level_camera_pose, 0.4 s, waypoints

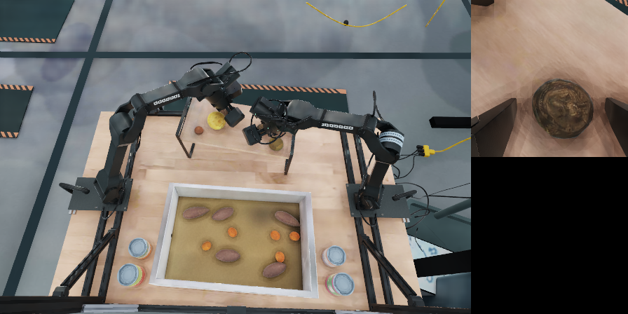R 102 854 540, -23 87 44, 88 0 47, 66. L -18 853 619, 35 91 23, -56 1 83, 66. Camera 1013, 0 89 45, 100 0 0
R526714385477587544588500547066 L496713405535591523444501583066

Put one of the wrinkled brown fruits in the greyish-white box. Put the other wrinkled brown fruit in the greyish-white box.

R526714385476587544588500547049 L496713405535591523444501583049
